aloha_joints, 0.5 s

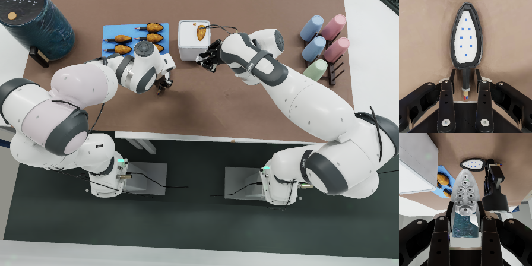R joints 10 -18 27 -142 74 145 86, 401 -17 210, 18 70 -69, -97 24 -1, 32. L joints 9 -8 -48 -152 -10 150 -10, 365 173 15, 5 -2 -100, -29 -96 0, 34. Camera -142 -28 1145, 24 1 -97, 4 -100 0
[0.156, -0.137, -0.831, -2.653, -0.178, 2.621, -0.173, 0.38, 0.175, -0.315, 0.467, -2.486, 1.291, 2.530, 1.500, 0.36]

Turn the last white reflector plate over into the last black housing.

[0.156, -0.137, -0.831, -2.653, -0.178, 2.621, -0.173, 0.00, 0.175, -0.315, 0.467, -2.486, 1.291, 2.530, 1.500, 0.00]
